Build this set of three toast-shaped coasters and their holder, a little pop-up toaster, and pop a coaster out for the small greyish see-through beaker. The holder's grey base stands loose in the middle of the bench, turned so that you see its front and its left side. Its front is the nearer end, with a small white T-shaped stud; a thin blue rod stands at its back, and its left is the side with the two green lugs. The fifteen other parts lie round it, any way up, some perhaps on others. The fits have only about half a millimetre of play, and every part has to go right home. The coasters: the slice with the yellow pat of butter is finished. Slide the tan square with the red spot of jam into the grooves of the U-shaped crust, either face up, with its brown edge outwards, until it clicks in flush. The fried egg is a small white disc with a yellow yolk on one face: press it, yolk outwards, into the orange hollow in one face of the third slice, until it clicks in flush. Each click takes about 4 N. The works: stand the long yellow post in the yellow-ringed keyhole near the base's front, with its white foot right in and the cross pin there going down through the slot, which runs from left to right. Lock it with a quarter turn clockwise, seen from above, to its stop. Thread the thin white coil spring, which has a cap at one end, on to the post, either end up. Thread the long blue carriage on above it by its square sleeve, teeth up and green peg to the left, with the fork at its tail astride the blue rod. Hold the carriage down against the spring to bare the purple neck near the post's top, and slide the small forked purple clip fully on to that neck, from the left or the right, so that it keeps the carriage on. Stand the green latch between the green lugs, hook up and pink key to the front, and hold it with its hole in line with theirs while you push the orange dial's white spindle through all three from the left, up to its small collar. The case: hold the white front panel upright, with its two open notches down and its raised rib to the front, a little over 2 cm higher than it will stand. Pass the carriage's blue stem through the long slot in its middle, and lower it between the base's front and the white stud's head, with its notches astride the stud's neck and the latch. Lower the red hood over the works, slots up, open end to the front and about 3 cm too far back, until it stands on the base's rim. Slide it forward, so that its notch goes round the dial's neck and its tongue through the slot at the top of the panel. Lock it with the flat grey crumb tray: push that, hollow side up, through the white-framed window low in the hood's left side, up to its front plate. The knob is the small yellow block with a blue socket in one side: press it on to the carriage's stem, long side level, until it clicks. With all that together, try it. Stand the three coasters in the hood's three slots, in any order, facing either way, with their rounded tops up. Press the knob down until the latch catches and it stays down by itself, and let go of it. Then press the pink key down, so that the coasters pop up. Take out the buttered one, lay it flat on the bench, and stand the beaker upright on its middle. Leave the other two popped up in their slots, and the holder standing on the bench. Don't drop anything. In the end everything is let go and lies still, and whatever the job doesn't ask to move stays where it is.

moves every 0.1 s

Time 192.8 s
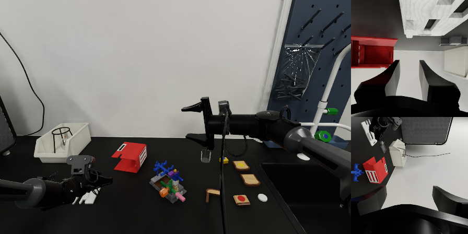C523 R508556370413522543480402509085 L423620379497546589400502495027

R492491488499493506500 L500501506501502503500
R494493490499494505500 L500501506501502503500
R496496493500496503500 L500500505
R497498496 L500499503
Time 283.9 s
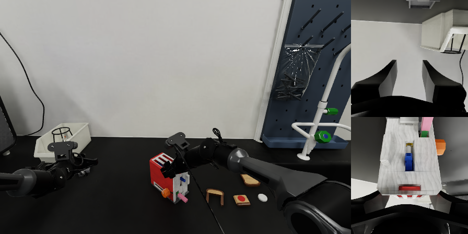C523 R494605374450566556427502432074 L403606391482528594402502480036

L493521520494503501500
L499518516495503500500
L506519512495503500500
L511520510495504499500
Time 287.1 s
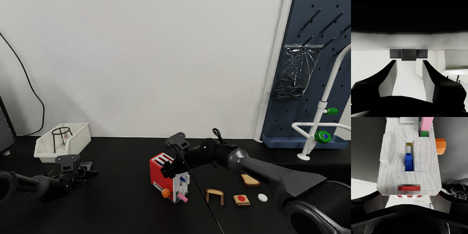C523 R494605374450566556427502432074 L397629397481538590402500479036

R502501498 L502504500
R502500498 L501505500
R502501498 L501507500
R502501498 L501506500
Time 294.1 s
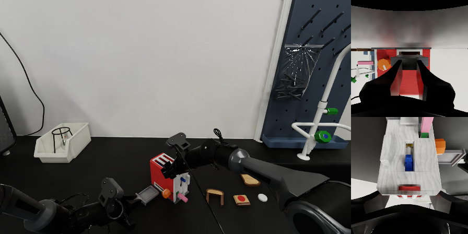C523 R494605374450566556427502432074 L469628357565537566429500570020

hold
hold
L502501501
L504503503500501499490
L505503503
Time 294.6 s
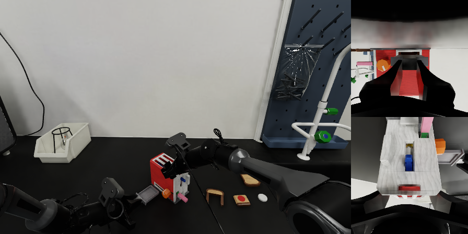C523 R494605374450566556427502432074 L469628358565537566429500570020

L506504504
L506504504
L505503503
L504501501
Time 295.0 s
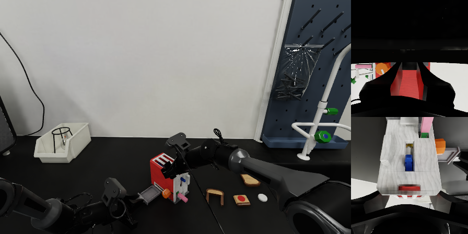C523 R494605374450566556427502432074 L471630359565537566429501570020

L503499500
L502499500
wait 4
L503499501
L504499503
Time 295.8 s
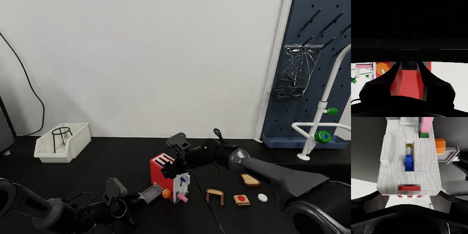C523 R494605374450566556427502432074 L472629360566536566429500571020

L503500503
L501501502
L499502501
L498502500
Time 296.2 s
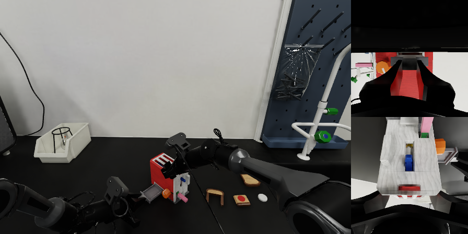C523 R494605374450566556427502432074 L473629360566536566430500571020

L498503500
L498503500
L498502500
L499502500
hold
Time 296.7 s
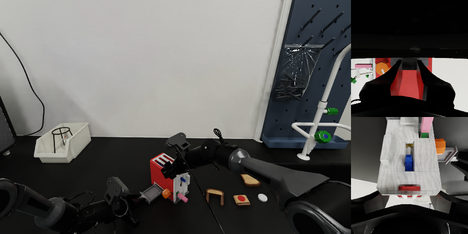C523 R494605374450566556427502432074 L472629360566537566429501571020

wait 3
L501500500
L501499501
L502499502
L503499502
L503499503
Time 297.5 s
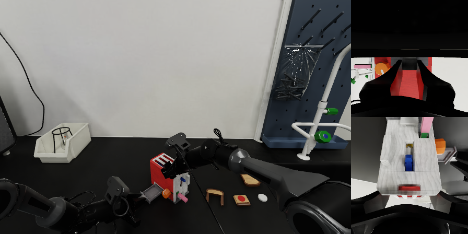C523 R494605374450566556427502432074 L473630361566537566429501571020

L503499503
L503499503
L503499503
L503499502
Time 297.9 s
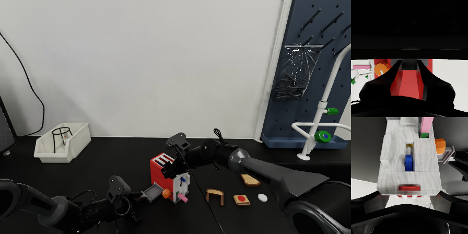C523 R494605374450566556427502432074 L474630361566537566429501571020

L502499503
L503499503
L503499503
L503498503
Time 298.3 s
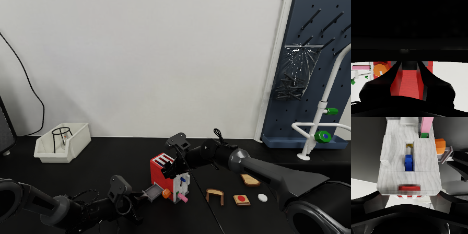C523 R494605374450566556427502432074 L474630362566537566429501571020

L503498503
L502499502
hold
hold
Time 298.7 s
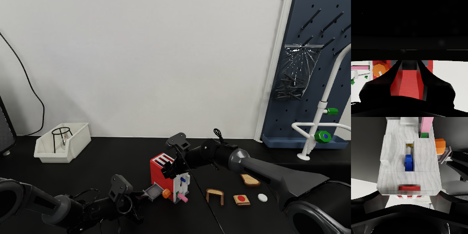C523 R494605374450566556427502432074 L475630363566537566429501570020

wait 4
L503498503
L506498505
L508499507
L508499508
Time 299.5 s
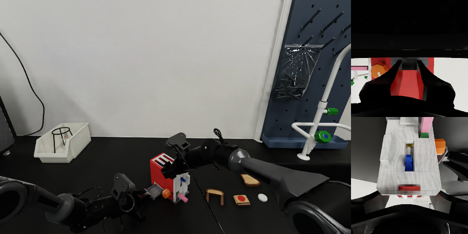C523 R494605374450566556427502432074 L476630365566537566429501571020

L508499508
L508498508
L508498508
L508498508
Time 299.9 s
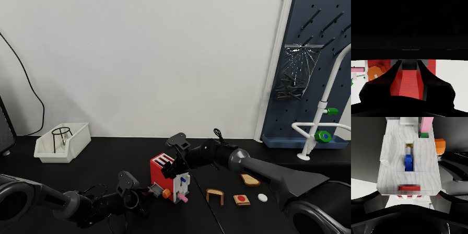C523 R494605374450566556427502432074 L479630367566537566429501571020

L508498508
L508498508
L508498508
L508498508
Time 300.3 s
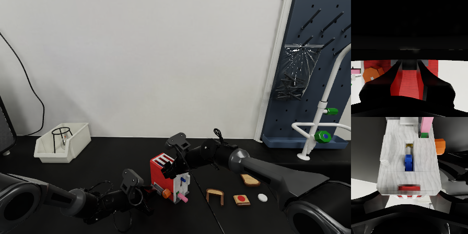C523 R494605374450566556427502432074 L482630370566537566429501571020

R499500499 L507498507
R497500498 L506498506
R497501498 L504498505
R496501497 L504498504
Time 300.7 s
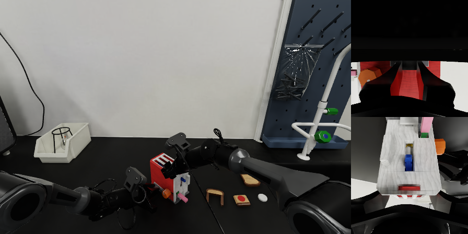C523 R494605374450566556427502432074 L484630372566537566429501570020

R496500497 L504498504
R496500497 L504498504
R496501496 L504498504
R494501495 L505498505
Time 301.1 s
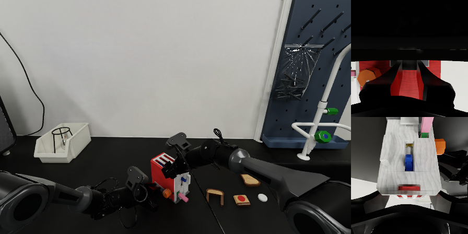C523 R495605374451566557426503432074 L485630373566537566429501571020

R493501494 L504498505
R492501493 L503498504
R491501492 L502498503
R490501492 L501498503
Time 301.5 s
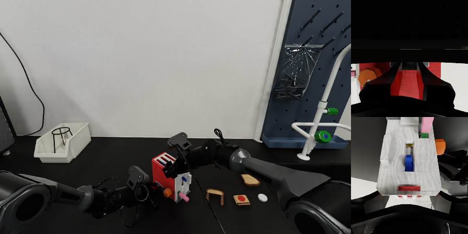C523 R496605375451566557426503433074 L486630374566537565430500571020

R490501492 L501498502
R490501492 L501498502
R490501492 L501498502
R490501492 L501498502
R490501492 L500498502
R490501492 L500498502
R490501492 L500498502
R490501492 L501498502
R492501494 L499498502
R495501496 L498498502
R495501496 L498498502
R496501498 L498498502
R497501499 L497498502
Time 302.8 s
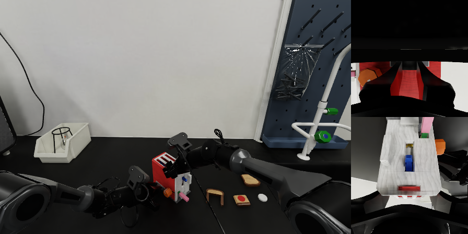C523 R496605375451566558425503433074 L486630374566537565430500571020

R499501501 L497498501
R500500502 L497498501
L497499501
L497499501
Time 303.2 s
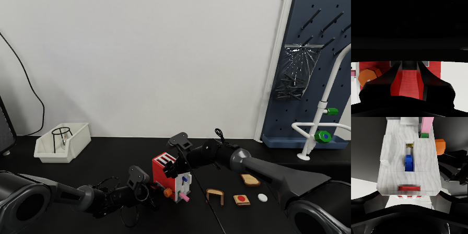C523 R496605375451566557426503433074 L486630374566537565430501571020

L497499500
L498499500
hold
hold
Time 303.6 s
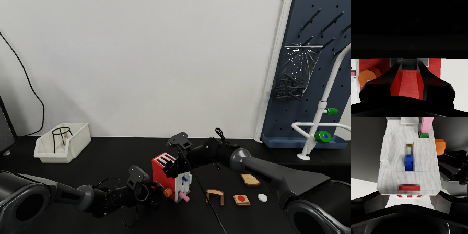C523 R496605375450566556427502432074 L486630374566537565429501571020

R500500501500500501514
R500500500500500501513
R500500500500500501511
R503503501
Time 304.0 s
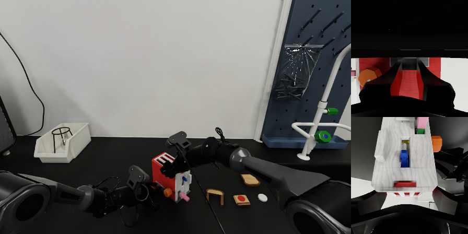C523 R494604374448565556427501431085 L486630374566537565429501571020

R504504502
R503504502
R503504501
R503504501
R503503501
R502503501
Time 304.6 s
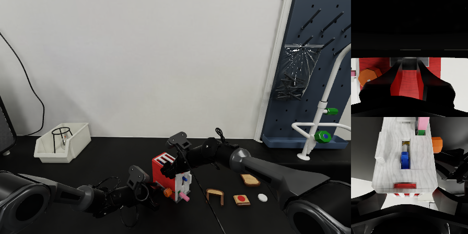C523 R495605374449565556427501431085 L486630374566537565429501571020

R502502501
R502501501
R501501501
R501500502
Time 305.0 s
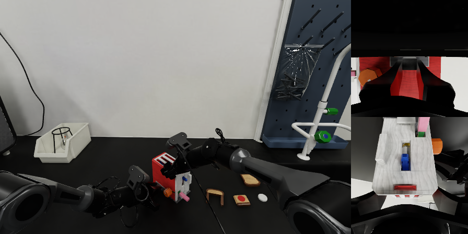C523 R495605374449566555427501431085 L486630374566537565429500571020

hold
R504491498
R507483494
R510476490
R511474487
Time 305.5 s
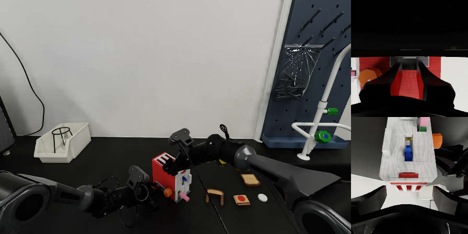C523 R497601374449564557427502432085 L486630374566537565429500571020

R515468491501501500468
R519462496504502501468
R526468506504505501481
R532475515503507501500
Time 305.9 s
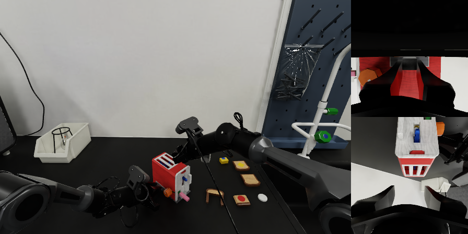C523 R502589373449561561425503434054 L486630374566537565429500571020

R534483521502508501500
R524489515501506500500
R524493517500506500500
R526498520499507499500
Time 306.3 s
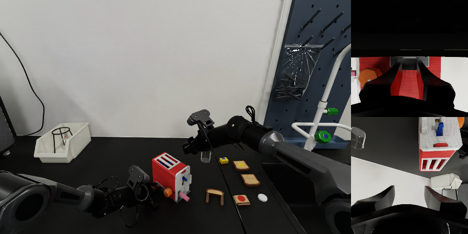C523 R512584379454559566420504441054 L486630374566537565429500571020

R532500526498509499500
R524504521498507499500
R525509521498507499500
R526511523498508499500
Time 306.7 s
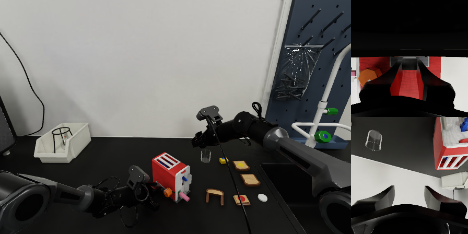C523 R522583387461559570414504449054 L486630374566537565429500571020

R532511528498509499500
R525509521498507499500
R525510521498507499500
R526512522498508499500
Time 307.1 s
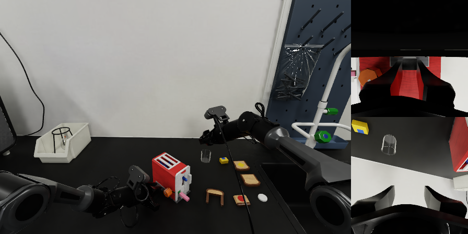C523 R531585394467560572410503456054 L486630374566537565429500571020

R531514527498509499500
R524511520498507499500
R524513520498507499500
R525514521499507499500
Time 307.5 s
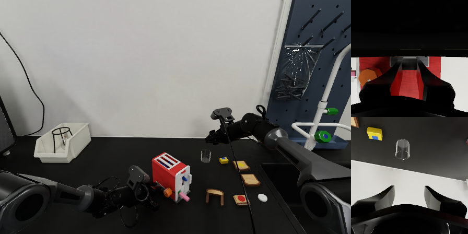C523 R540590401473562574407502464054 L486630374566537565429500571020

R530517525499508499500
R524513519499506499500
R523516518499507498500
R522518518499507498500
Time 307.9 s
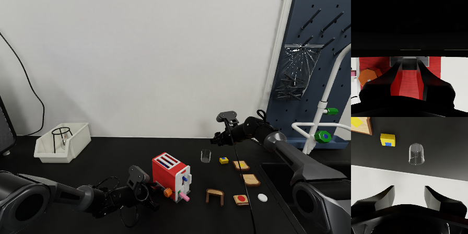C523 R548596408479564574404502471054 L486630374566537565429500571020

R525521521499508498500
R526526521498508499500
R525528519498507499500
R520524515498505498500
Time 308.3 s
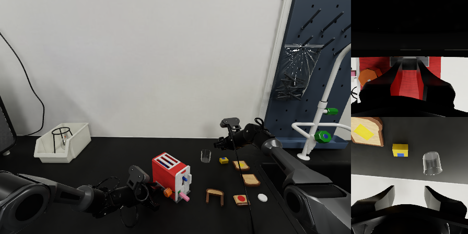C523 R556607414485567573402501479054 L486630374566537565429500571020

R514520510498503498500
R509516506499502498500
R506512504499502498500
R505508504
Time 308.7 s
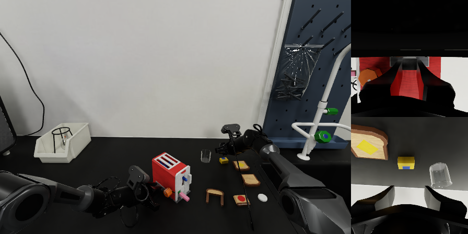C523 R558616416487570570402500481054 L486630373566537565429500571020

R505505505
R504501504501501498500
R504499505
R504498505
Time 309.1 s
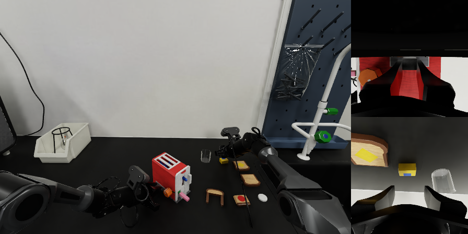C523 R559619416487571569402500481054 L486630373566537565429500571020

R505499504
R505499503501501499500
R504496503
R503493503
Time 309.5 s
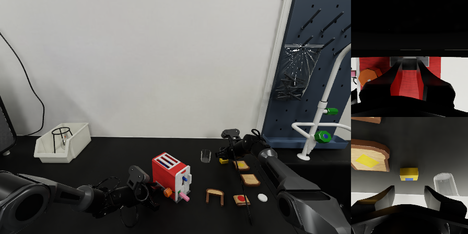C523 R560622417488572569402500482054 L486630373566537565429500571020

R502491503
R501490502
R501491501
R501491501
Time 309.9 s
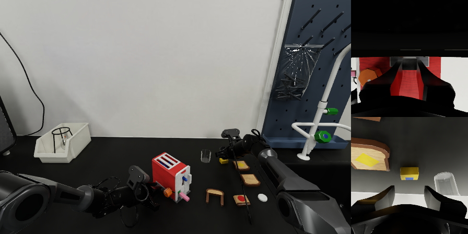C523 R560622417488571569402500482054 L486630373566537565429500571020

R501492501
R501492501
R500494500
R500496500
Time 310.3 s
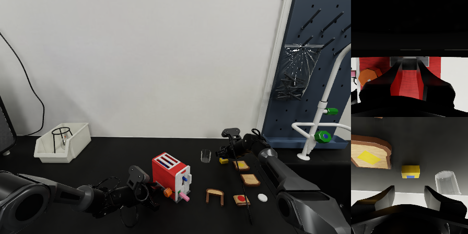C523 R560621417488571570402501483054 L486630373566537565429500571020

R499497500
R499497500
R499498500
hold
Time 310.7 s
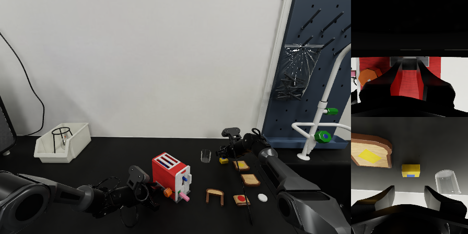C523 R560620417489571570402501483054 L486630373566537565429500571020

hold
hold
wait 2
R500508500
R500515501
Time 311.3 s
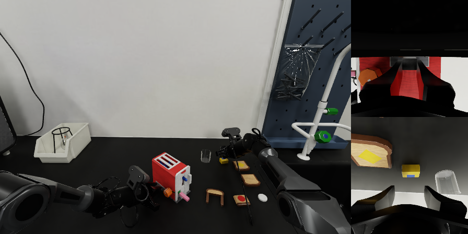C523 R560621417489571570402501483054 L486630373566537565429500571020

R500518501
R499517502
R499514502
R499511503
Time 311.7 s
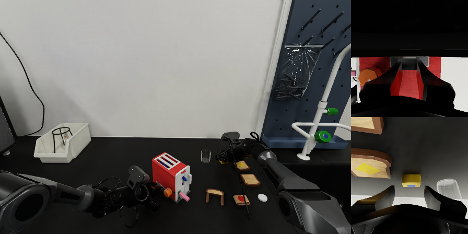C523 R561626417489571569401501483054 L486630373566537565429500571020

R499510503
R499511502
R499514501
R499514501
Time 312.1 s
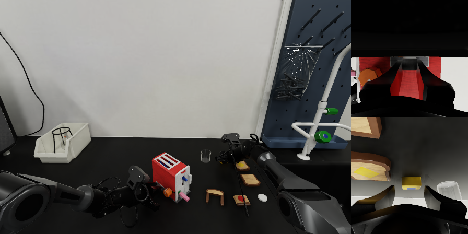C523 R560627417489571570401501483054 L486630373566537565429500571020

R499511501
R499508501
R499508501
R499508501
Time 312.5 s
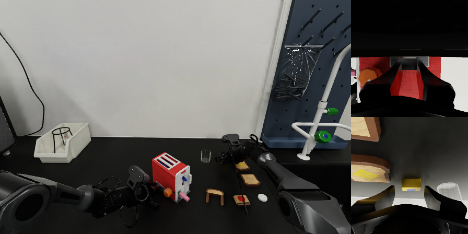C523 R560628417489570570401501483054 L486630373566537565429500571020

R499507501
R499508501
R500507500
R500505500
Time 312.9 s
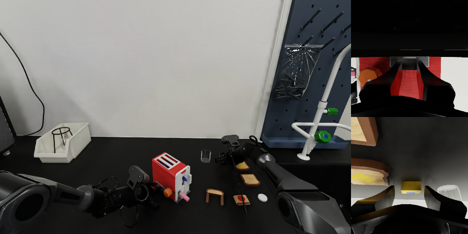C523 R560629417488570570402501483054 L486630373566537565429500571020

hold
hold
hold
hold
R500499500500500499460
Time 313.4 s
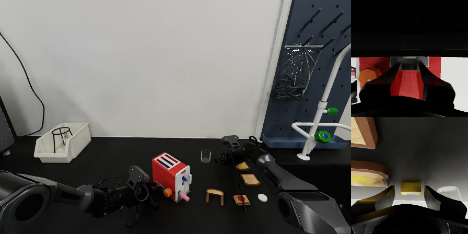C523 R560630417488571570402501483047 L486630373566537565429500571020

R500499500500500499460
R500499500500500500461
R501499500500500500466
R501499500500500499466
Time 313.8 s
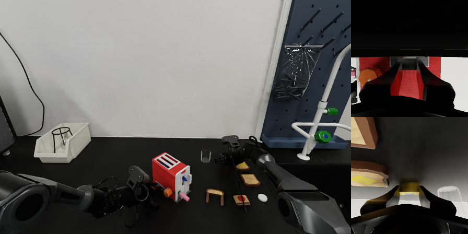C523 R560630417488571570402501483035 L486630373566537565429500571020

R500499500500500499466
hold
hold
hold
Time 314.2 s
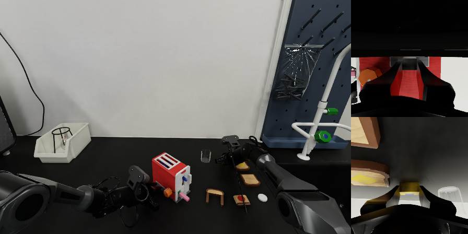C523 R560630417489571570402502482035 L486630373566537565429500571020

hold
R500488500
R499477499
R500472496
R500472492
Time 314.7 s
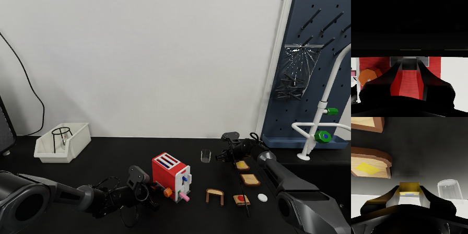C523 R561625417489571570402502483035 L486630373566537565429500571020

R497468487
R496464483501499501490
R494463478
R492463474500498500490
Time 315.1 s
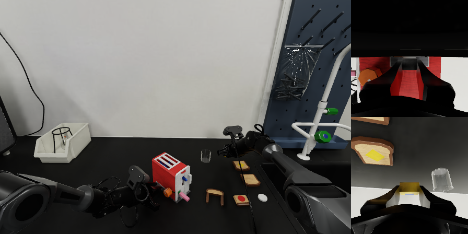C523 R560615412489571569402502483035 L486630373566537565429500571020

R488463469500497500490
R485463465500496500490
R483469463500494501490
R482475463501492501490
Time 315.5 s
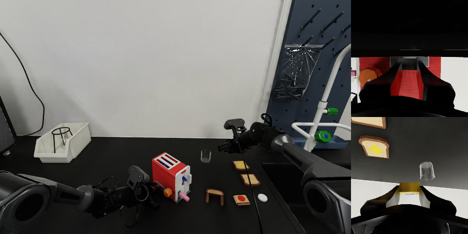C523 R556602400486572568402502478035 L486630373566537565429500571020

R483482467501492501490
R481488467501491501490
R479491465501491501490
R477494463501490501490
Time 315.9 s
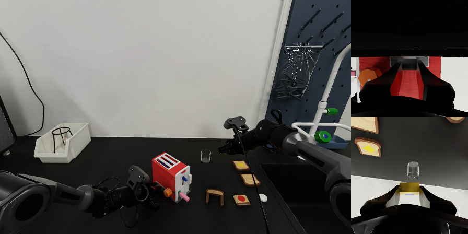C523 R551596389479570568405502469035 L486630373566537565429500571020

R475498463501490501490
R474501463501490501490
R474505464500490501490
R473509464499490501490
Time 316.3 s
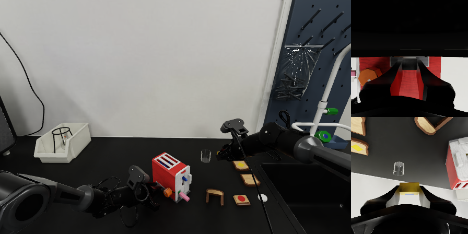C523 R543592376472569567409503459035 L486630373566537565429501571020

R472512464499489501490
R476514471498491501490
R475518472498491501490
R473522471498490501490
